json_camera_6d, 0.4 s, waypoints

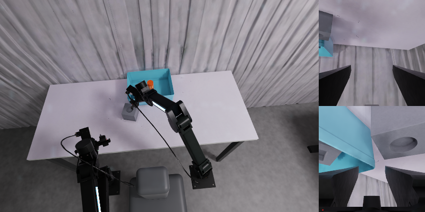R -166 -41 1129, -56 9 83, -52 74 -43, 42. L -343 170 898, -25 -36 90, -94 29 -15, 64. Camera 1072, -2 -52 -86
{"right": {"position": [-0.166, -0.041, 1.129], "rotation": [0.648, 0.671, 0.361, -0.522, 0.736, -0.432], "gripper": 0.042}, "left": {"position": [-0.343, 0.170, 0.898], "rotation": [0.212, 0.885, 0.415, -0.944, 0.295, -0.145], "gripper": 0.064}}

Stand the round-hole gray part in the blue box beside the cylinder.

{"right": {"position": [-0.213, 0.035, 1.101], "rotation": [0.754, 0.459, 0.470, -0.186, 0.835, -0.517], "gripper": 0.042}, "left": {"position": [-0.343, 0.170, 0.898], "rotation": [0.214, 0.885, 0.414, -0.944, 0.296, -0.146], "gripper": 0.064}}
